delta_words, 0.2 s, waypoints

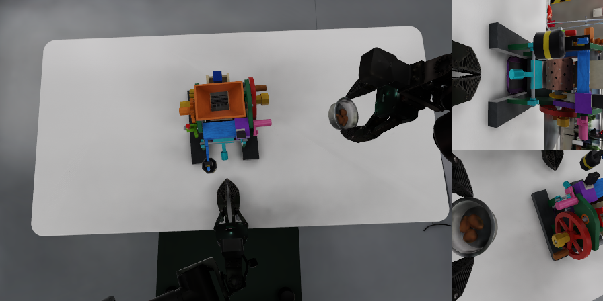R 259 664 192, -37 93 4, 23 5 97, 78. L -5 840 49, -8 29 95, 100 0 8, 0. Camera 867, -1 99 17, 100 1 0

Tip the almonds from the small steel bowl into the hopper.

R left 40 up 28 away 1 tipaway 3 ccw 4 tipleft 4 close 14 L right 0 tipaway 0 open 1
